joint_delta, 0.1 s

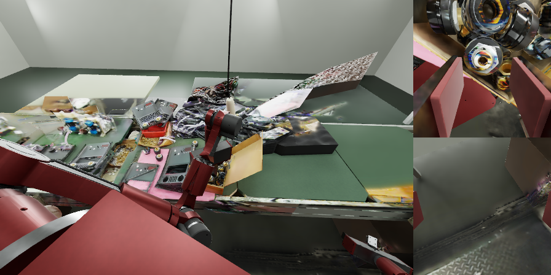R joints 110 -78 -86 -77 18 54 -9, 613 -408 -84, 70 3 -71, 2 -100 -2, 92. L joints -117 -127 101 -100 36 131 -57, 496 228 111, 1 -1 -100, 81 -59 1, 34. Torso joints 553. Base. Head 29 40. Camera 83 30 704, 67 36 -65, 48 -88 1

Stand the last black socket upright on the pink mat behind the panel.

L510501498506497485497499 B500500500 E499500
